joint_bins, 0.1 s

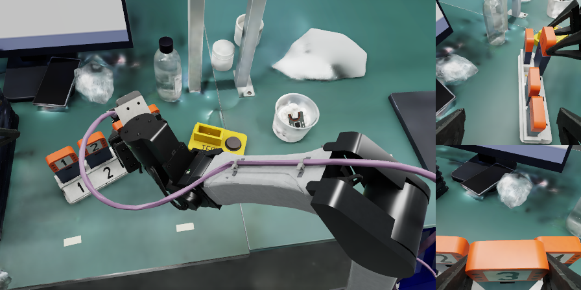R joints 52 111 66 18 23 10, 380 70 150, 81 40 -43, 46 -89 3, 53. L joints 16 93 72 -48 59 66, 368 269 226, 42 -76 -49, -88 -48 -1, 72. Camera -1 -1 707, 49 -15 -86, -16 -98 8

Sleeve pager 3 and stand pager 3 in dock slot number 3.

128 130 128 126 128 130 32 128 128 128 128 128 128 206
